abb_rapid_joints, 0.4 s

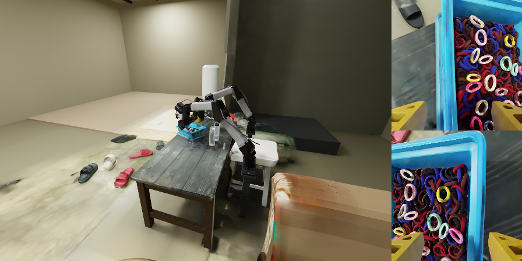R joints 26 124 105 -43 8 58, 490 -97 523, 48 8 -87, -48 -81 -34, 52. L joints -19 138 127 -49 25 1, 526 59 531, 29 -53 -79, -50 -79 35, 52. Camera 46 1212 1025, 29 -87 -39, -95 -32 0
T_ROB_R: MoveAbsJ [25.7,124.2,105.4,-42.8,8.0,58.1], vmax, fine, tool0;
T_ROB_R: g_MoveTo 51.8;
T_ROB_L: MoveAbsJ [-18.8,137.8,126.8,-49.4,24.8,0.7], vmax, fine, tool0;
T_ROB_L: g_MoveTo 51.6;

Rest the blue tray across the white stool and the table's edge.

T_ROB_R: MoveAbsJ [25.1,128.2,103.3,-39.4,6.1,58.0], vmax, fine, tool0;
T_ROB_R: g_MoveTo 50.5;
T_ROB_L: MoveAbsJ [-19.9,142.1,125.5,-46.2,23.1,-1.0], vmax, fine, tool0;
T_ROB_L: g_MoveTo 51.0;
